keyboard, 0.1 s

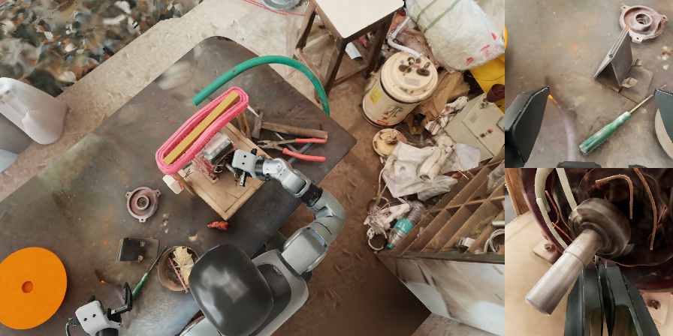R -80 937 249, -86 47 19, 21 0 98, 2. L -366 867 -101, -27 59 76, 93 -3 36, 82. Camera 1008, -1 97 25, 100 1 0

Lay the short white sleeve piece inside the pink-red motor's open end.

R> f1 x2
